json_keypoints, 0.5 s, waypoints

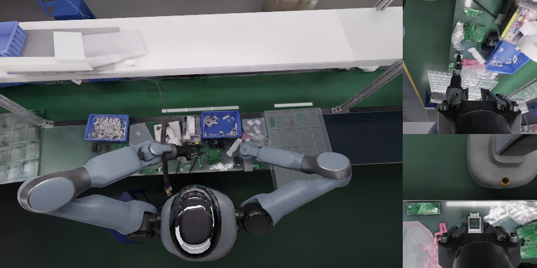R 286 -256 27, 1 0 -100, -1 100 0, 27. L 309 -38 299, 18 -74 -64, 97 23 0, 27. Camera 66 -18 1287, 31 -1 -95, -5 -100 0
{"right": {"points": [285.8, -256.4, 147.3, 286.7, -279.4, 27.2, 286.3, -232.8, 27.3]}, "left": {"points": [287.7, 51.6, 376.2, 331.7, -32.4, 298.9, 286.0, -43.2, 298.9]}}

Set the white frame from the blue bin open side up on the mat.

{"right": {"points": [285.8, -257.5, 138.7, 286.2, -278.2, 18.8, 286.0, -237.2, 18.7]}, "left": {"points": [287.6, 51.8, 375.8, 331.5, -32.1, 298.5, 286.1, -42.9, 298.6]}}
